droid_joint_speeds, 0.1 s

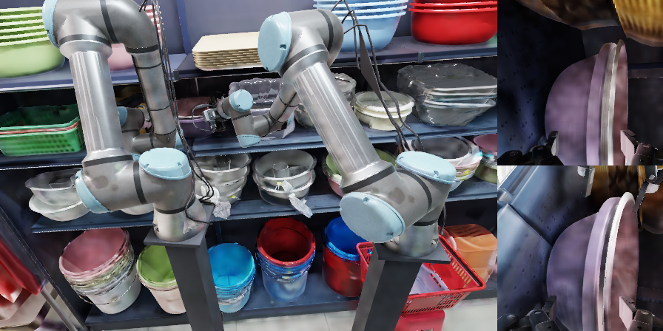R joints 131 -45 98 -205 -89 89, 531 335 107, 66 59 -47, 35 31 88, 71. L joints 112 -59 140 -231 -126 109, 490 478 112, 87 -28 -41, 39 -12 91, 71. Camera -559 -4 559, 83 14 -53, 13 -99 -6

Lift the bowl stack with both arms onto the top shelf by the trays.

[-0.02, -0.01, 0.02, -0.02, 0.05, -0.03, 0.64, -0.02, 0.03, -0.04, -0.01, 0.00, -0.02, 0.64]
